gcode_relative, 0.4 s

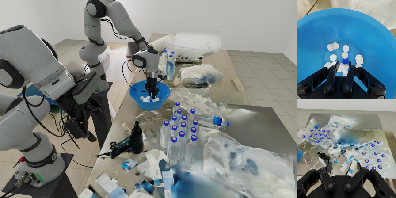R 349 -449 397, 48 -1 -88, -1 -100 1, 90. L 454 237 60, 0 1 -100, 70 -71 -1, 40. Camera 552 -826 816, -9 80 -59, 99 11 0

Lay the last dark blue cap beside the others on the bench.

T2 G91 G1 X-0.5 Y0.5 Z-8.9 A0.0 B0.0 C0.0 S39.8
